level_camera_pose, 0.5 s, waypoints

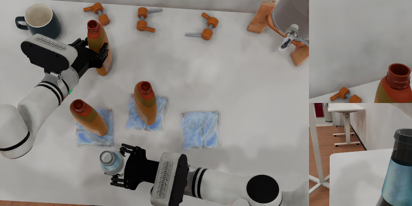R -66 707 63, -84 50 22, 25 0 97, 39. L -125 701 350, 32 53 79, 93 1 -38, 39. Camera 853, 3 96 28, 100 -3 0
R483677266416550522525500597039 L469675337532553579593501462039

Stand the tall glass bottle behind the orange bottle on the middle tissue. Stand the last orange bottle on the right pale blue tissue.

R484671266416550522525500597000 L468669338531553579593501463000
